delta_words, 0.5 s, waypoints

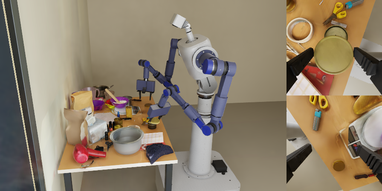R 16 768 2039, -4 99 -12, -93 1 37, 81. L 84 810 1723, -24 87 44, 88 0 48, 69. Camera 902, 0 34 94, 100 0 0

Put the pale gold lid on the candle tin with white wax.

R right 0 cw 1 open 1 L left 1 down 8 away 11 tipnear 1 cw 1 tipright 1 close 6
